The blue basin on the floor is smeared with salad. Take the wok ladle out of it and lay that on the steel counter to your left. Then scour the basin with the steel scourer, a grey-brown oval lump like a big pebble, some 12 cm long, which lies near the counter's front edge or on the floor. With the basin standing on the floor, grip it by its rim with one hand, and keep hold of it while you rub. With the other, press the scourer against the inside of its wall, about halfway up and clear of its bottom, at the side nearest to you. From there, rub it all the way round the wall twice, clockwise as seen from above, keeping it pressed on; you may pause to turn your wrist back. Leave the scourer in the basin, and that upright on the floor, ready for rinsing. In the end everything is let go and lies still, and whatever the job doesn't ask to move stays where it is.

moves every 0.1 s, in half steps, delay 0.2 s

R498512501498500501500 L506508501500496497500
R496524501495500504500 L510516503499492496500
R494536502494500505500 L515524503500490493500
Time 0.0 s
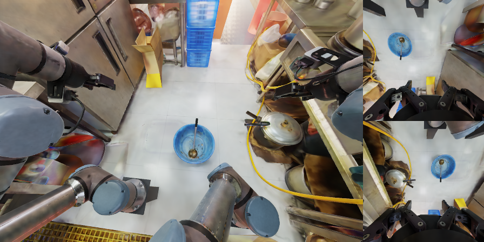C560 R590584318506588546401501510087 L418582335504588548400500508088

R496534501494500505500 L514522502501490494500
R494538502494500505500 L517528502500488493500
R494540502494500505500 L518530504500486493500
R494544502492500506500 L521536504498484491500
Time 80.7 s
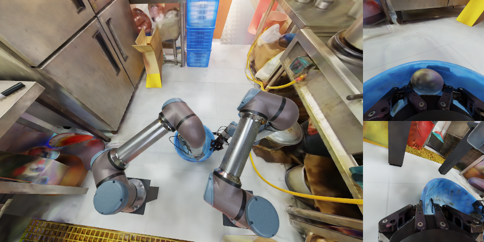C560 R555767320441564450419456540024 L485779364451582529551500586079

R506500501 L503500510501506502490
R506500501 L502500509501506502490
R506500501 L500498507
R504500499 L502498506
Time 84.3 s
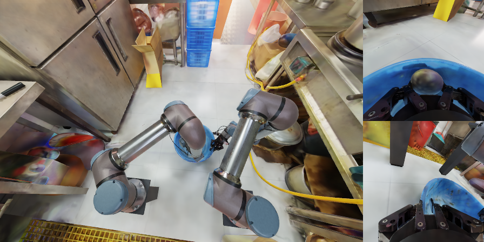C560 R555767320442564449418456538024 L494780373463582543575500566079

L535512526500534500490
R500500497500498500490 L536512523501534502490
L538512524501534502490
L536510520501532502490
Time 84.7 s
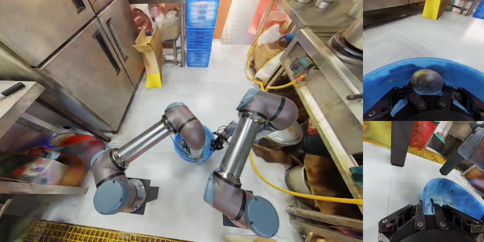C560 R555767320443564449418456537024 L499781377469582548584500554079

L540508519500534500490
R502500499500496500490 L542506518500536500490
L543506517500540500490
L535506513500532500490
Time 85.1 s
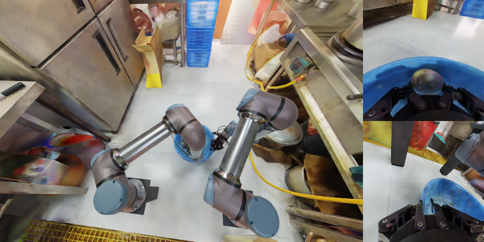C560 R555767320443564449418456537024 L504782379476582552591500542079

L535504513500534500490
L537504512500534500490
L541504511500538500490
L535504509500532500490
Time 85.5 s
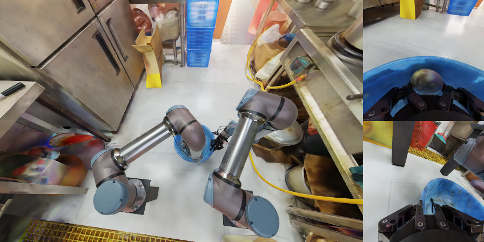C560 R556767320444564448417457536024 L509782381484582555596500528079

L536504508500534500490
L539504508500534500490
L542504505500538500490
L535502506500530500490
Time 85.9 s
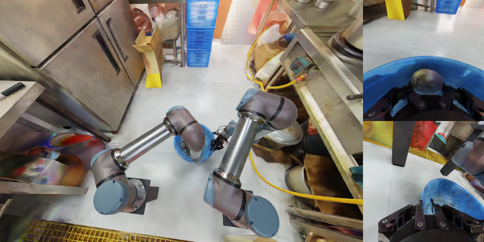C560 R556767320444564448417457536024 L513782382492582557599500514079

L537502502500532500490
R499500498500498500490 L538502501500534500490
L543504500500538500490
L537504499500532500490
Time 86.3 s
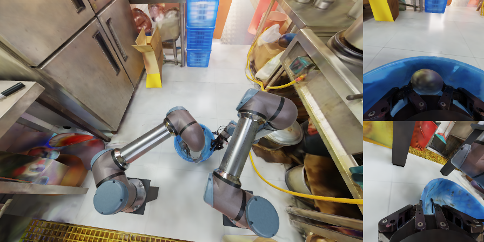C560 R556767320444564448417457536024 L518782382500582557600500500079

L538504496500534500490
L539502495500534500490
L542502493500538500490
L535502493500530500490
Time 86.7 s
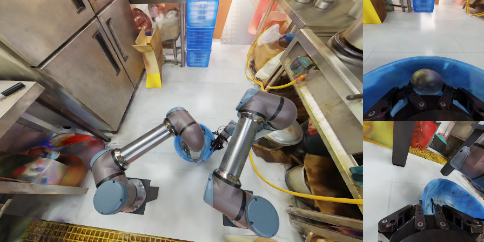C560 R556767320444564448417457535025 L523782382508582557599500485079

L537502492500532500490
L537504489500534500490
L540504487500538500490
L534504489499532498490
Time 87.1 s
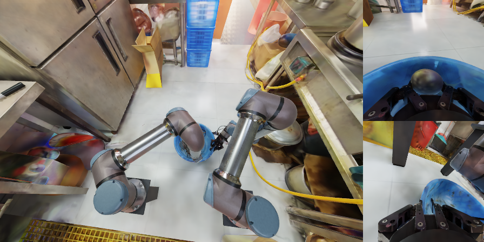C560 R556767320444564448417457535025 L528782381516582555596500472079

L535504486499534498490
R499500498500498500490 L536502485500534497490
L539502482502538499490
L533502484502532499490
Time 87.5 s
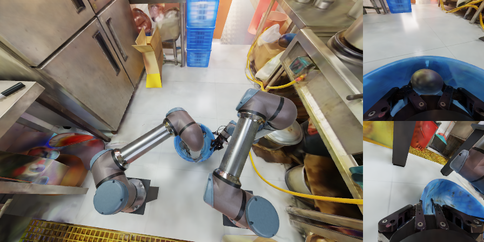C560 R556767320444564448417457535025 L532782380524582552591500458079

L534502482500532500490
L534502479500534500490
L536502475500538500490
L529502478500532500490
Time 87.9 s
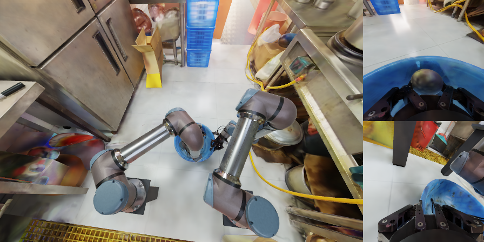C560 R556767320445564447417457535025 L537782378531582548584500446079

L529502475500532500490
L530504474500534500490
L534504469500538500490
L528502474499532498490
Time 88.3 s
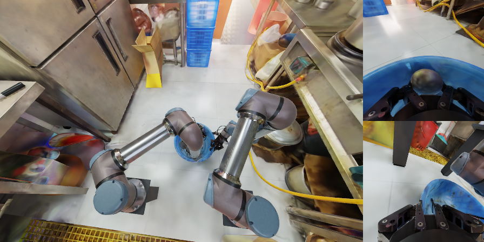C560 R556767320445564447417457535025 L541782375537582543576500435079

L528502471500534497490
L528502468500534497490
L529502465502538499490
L525502470500532500490
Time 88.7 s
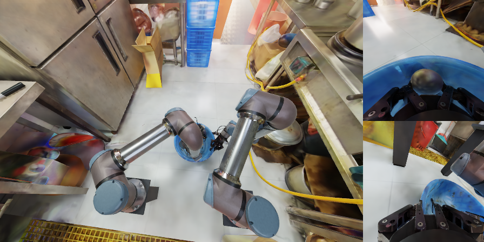C560 R556767320445564447417457535025 L544782371544582537565500424079

L524502469500534500490
L523502464500534500490
L524502462500538500490
L520502467500532500490
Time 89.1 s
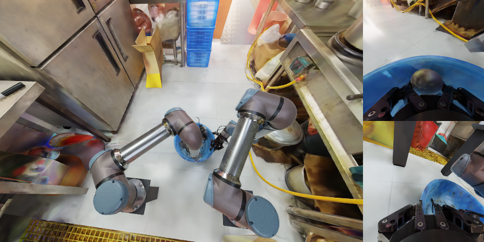C560 R556767320445564447417457535025 L547782368548582531554500416079

R500498500498502501490 L520500464500532500490
L519500463499534498490
L521500459499538498490
L517498467499532498490
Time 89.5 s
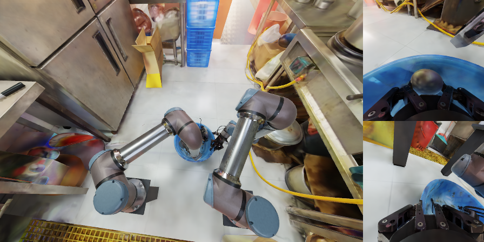C560 R556767320445564447417457535025 L550782363552582524542500409079

L515500463502532499490
L513500465502532499490
R499500498500502500490 L512502463502534499490
L511502461500532500490
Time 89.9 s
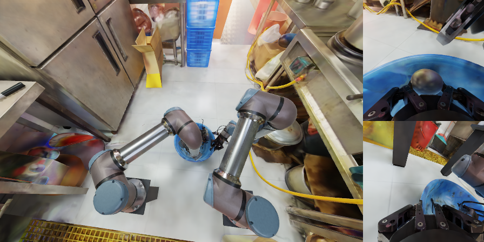C560 R556767320444564447417457535025 L552782359555582516529500404079

L508502464500530500490
R499502498500502500490 L506502465500528500490
L506502468499526498490
L504502469499524498490
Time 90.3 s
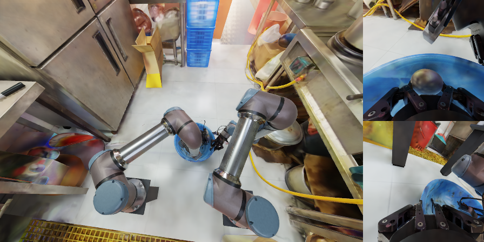C560 R556767320444564448417457536025 L553783354557582509516500401079

L502502473499522498490
L502502476500520500490
L503500480500518500490
R500500500500502500490 L501500482500516500490
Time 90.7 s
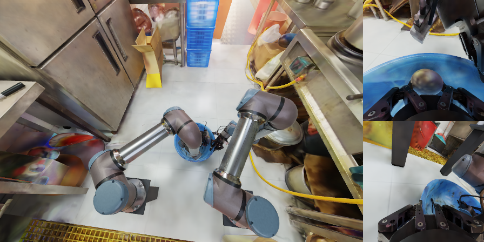C560 R556767320443564448418457536025 L553783351558582503506500400079

L501500484500514500490
L501500484500512500490
L499502486500512500490
L499502486500510500490
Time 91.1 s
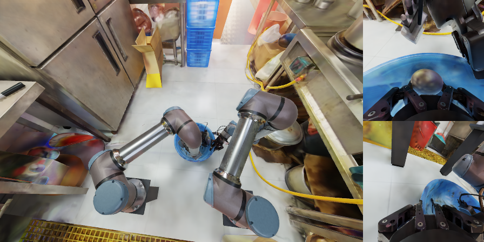C560 R555767320443564448418457537025 L553783349557582500500500400079

L500502487499510498490
L499500488499510498490
L500500490499508498490
L498500491500508500490
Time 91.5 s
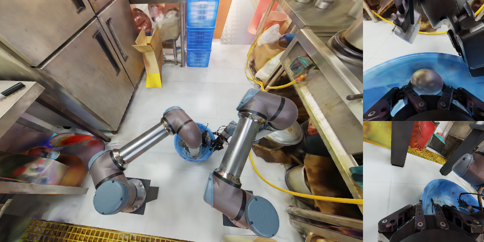C560 R555767320443564448418457537025 L553783347557582497495500400079

L498500491500508500490
L498500491500508500490
L500500490500508500490
L500502490500508500490
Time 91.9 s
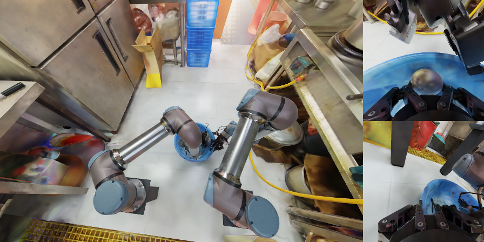C560 R555767320443564448418457537025 L553783346557582495492500400079

L500502493500506500490
L498502491500506500490
L498500491500506500490
L500500493500506500490
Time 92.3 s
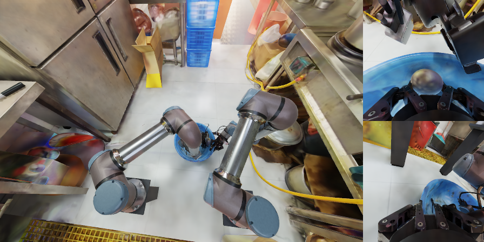C560 R555767320443564448418457537025 L553784345557582494489500401079

L501500494
L502500496
hold
hold
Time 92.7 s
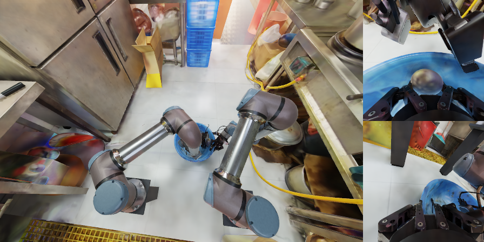C560 R555767320443564448418457537025 L553784344557582493487500401079

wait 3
L504500499
hold
L504500499
L500500500
hold
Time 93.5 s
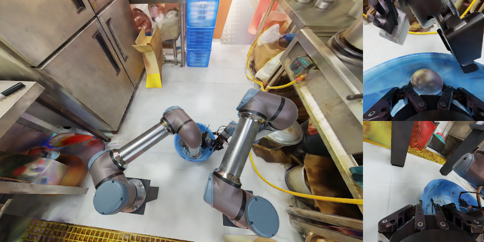C560 R555767320443564449418457537025 L554784344557582492486500401078

hold
L496500501
L493500500
L491498502
L490498503
L492498503
L492498503
L495500504
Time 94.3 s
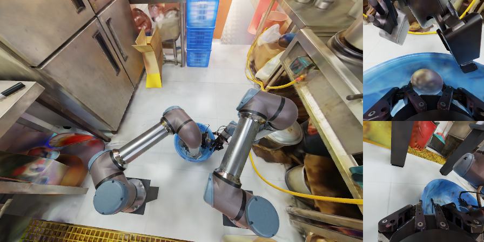C560 R555767320443564449418457537025 L553783344557582492486500401078

L497500502
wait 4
R501500502500502500490 L499502488500510500490
L499504476500520500490
R501500502500504500490 L499506463500530500490
L500506464500528500490
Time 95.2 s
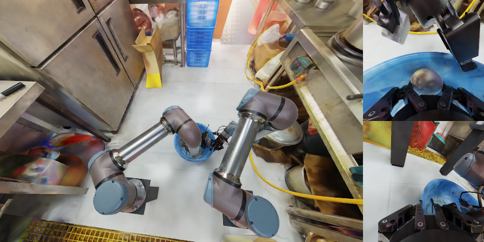C560 R555767320443564449418457538025 L553783344557582491485500401078

L497504460500530500490
R501500502502504499490 L494502456500532500490
L492502453500534500490
L491502452500534500490
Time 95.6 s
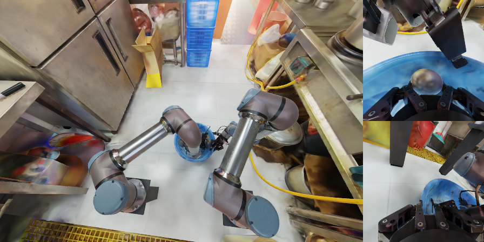C560 R555767320442564449419457539024 L552784340555582485473500404078

R501500502502504499490 L488502451500536500490
R501498504500506500490 L485500451500536500490
R501498504500506500490 L482500451500538500490
R501498504 L483500455500534500490
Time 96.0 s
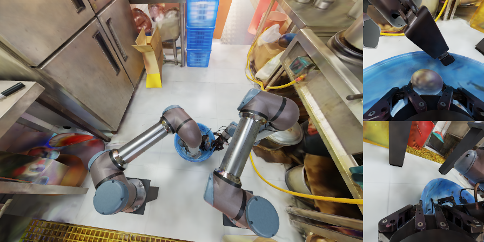C560 R555767320441564451419457540024 L551784334552582477459500409078

R501500504500506500490 L480500457497534500490
L479500456497534500490
R502500503502506499490 L476500456497536500490
L477500460500534500490
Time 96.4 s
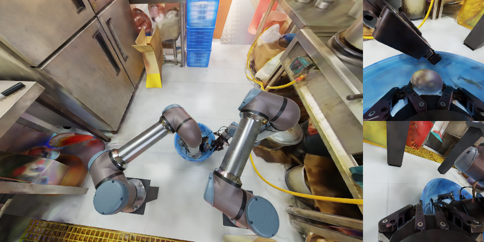C560 R555767320440564452420457542024 L548784329548582470447500415078

L474498462500534500490
R502500503502504499490 L471498462500534500490
R502498503 L469496460500534500490
R501498504500504500490 L469496460499534498490
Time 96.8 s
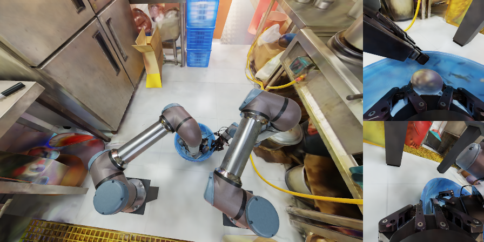C560 R555767320439564453421457544024 L545784325543582463435500424078

R502498506 L468496462499534498490
R502498506 L466496463499534498490
R502498506500504500490 L464496462498536501490
R502498506 L465496464498534501490
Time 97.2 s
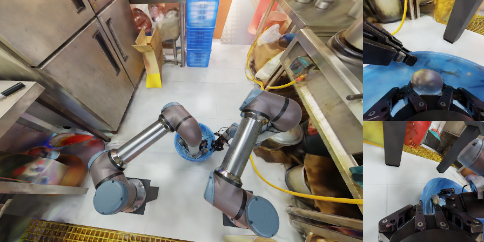C560 R555767320438564454422457545024 L541784321538582457425500433078

R502500506 L463496465498536501490
R502500503 L462496466500536500490
R502500503 L459496466500536500490
R502500503 L460496468500534500490
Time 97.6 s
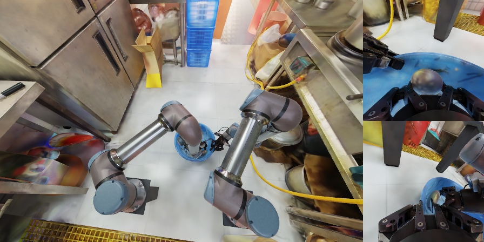C560 R555767320438564454422457546024 L537783317531582452417500445078

L457496470498534501490
R501500504502502499490 L456498473498536501490
L455498474498536501490
L456498476498534501490
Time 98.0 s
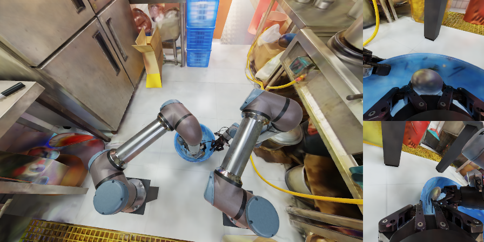C560 R555767320438564455422457546024 L532783314524582449410500457078

R501498504 L454498477499536498490
R501498504 L454498480499536498490
R502498506 L451500479500536500490
R502498506 L455500481498534501490
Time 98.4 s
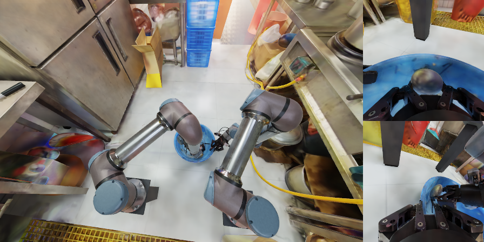C560 R555767320437564455423457546024 L526782312517582446404500471078

R502498506 L454500483498534501490
R502498506 L453502485498536501490
R502498506 L449502486498538501490
R503498508 L455502487498534501490
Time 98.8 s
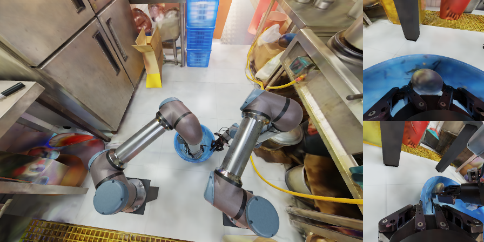C560 R555767320437564455423457547024 L521782310509582444401500485078

R503498508 L454500490498534501490
R503498508 L453500491498536501490
R503498508 L450500493498536501490
R503498508 L452502494498534501490
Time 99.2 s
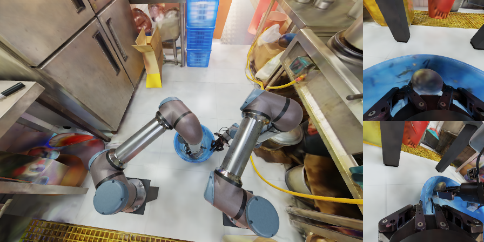C560 R555767320437564455423457547024 L516782310501582443400500499078

R503498508 L451502495498534501490
R503498508 L450502498498536501490
R503498508 L449502499498538501490
R505498506 L454502500498534501490
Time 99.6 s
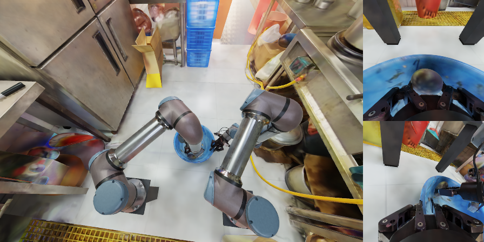C560 R555767319437564455423457547024 L511782310493582444401500514078

R505498506 L453502501498534501490
R505498506 L454500503498534501490
R505498506 L455500504498534501490
R505500506 L455500504498532501490
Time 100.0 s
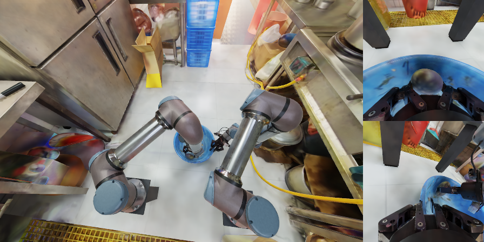C560 R555767319437564455423457547025 L505782311485582445404501528078

R505500506 L458502505498532501490
R505500506 L461502505500530503490
R505500506 L464502505500526503490
R505500506 L466502506500524503490
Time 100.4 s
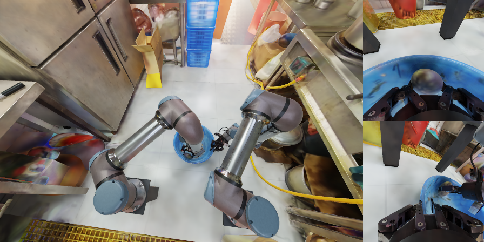C560 R555767319437564455423457547025 L501782312478582448409501540078

R505498506 L469502506497522502490
R505498506502498499490 L471502505497520502490
R505498506 L475500504497518502490
R505498506 L480500503498516501490
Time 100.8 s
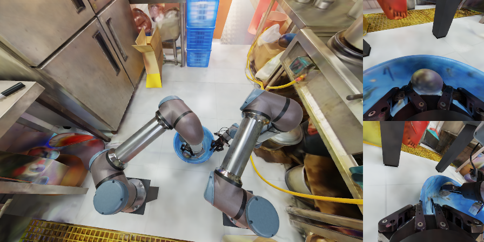C560 R555767319437564455423457547025 L497782313472582451413500549078

R505498506 L480500503498514501490
R503498508 L482500503498514501490
R503498508 L484502502498512501490
R505498506 L484502502498512501490
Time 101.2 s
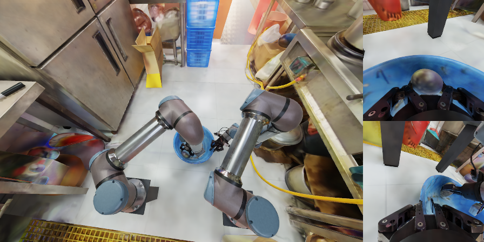C560 R555767319438564455423457546025 L495782314469582452416500555078

R505498506 L487502503498510501490
R505500506 L487502503498510501490
R505500506 L488500501500508503490
R505500506 L488500501501508502490
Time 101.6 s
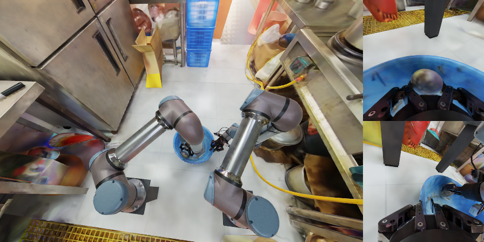C560 R555767319438564455422457546025 L494782315467582453419500558078

R505498506 L488500501501508502490
R505498506 L488500501500508500490
R505498506 L488502501498508501490
R505498506 L488502501498508501490
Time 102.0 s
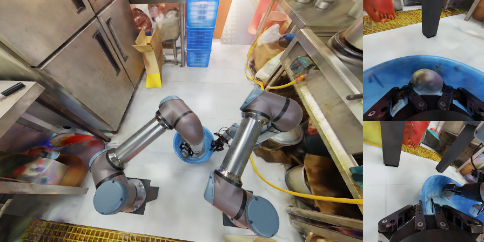C560 R555767319438564455422457546025 L493782316465582455421500561078

R505500506 L488502501498508501490
R505500506 L487502500498508501490
R505500506 L487502500498508501490
R505498506 L489502499498506501490
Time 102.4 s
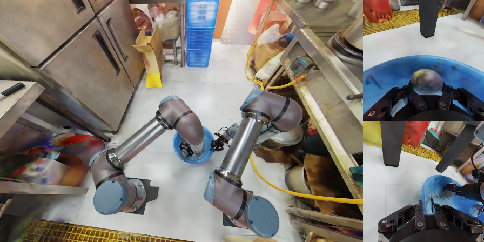C560 R555767319438564455422457546025 L492782317464582456423500563078

R505498506 L490502497
R505498506 L492500496
R505498506 L494500495
R505500506 L494500495
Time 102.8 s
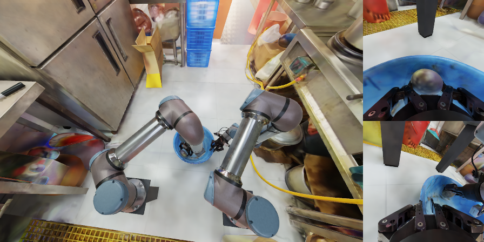C560 R555767319438564455422457546025 L492782317463582457424500565078

R505500506 L494500495
R505500506 L494502495
R505498506 L494502495
R505498506 L494502495
R505498506 L486500505500510503490
R505498506 L478500514500518503490
R505500506 L473498524500526503490
R505500506 L471498528498530501490
R505500506 L470498530498534501490
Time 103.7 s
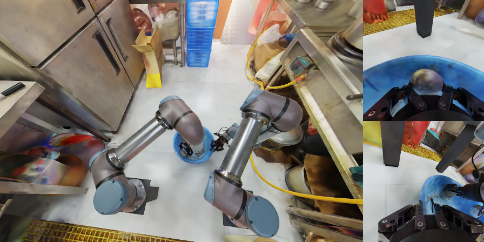C560 R555767319438564455422457546025 L491782318461582459427500568078

R505498506 L470498533498538501490
R505498506 L470498536498540501490
R505498506 L475500530498534501490
R505498506 L474500532498534501490
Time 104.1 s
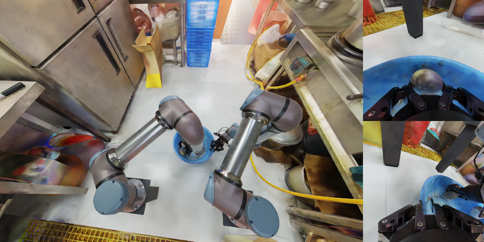C560 R555767319438564455422457546025 L487782322456582464437500578078

R505500506 L476500534498534501490
R505500506 L476500538498538501490
R505500506 L479500531500532503490
R505498506 L481500535501534502490
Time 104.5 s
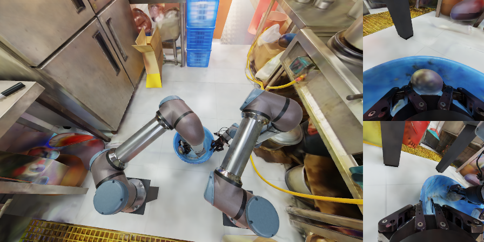C560 R555767319438564455422457546025 L485782327451582471449500586078

R505498506 L482502536501536502490
R505498506 L482502539500538500490
R505498506 L484502532498532501490
R505498506 L486502534498534501490
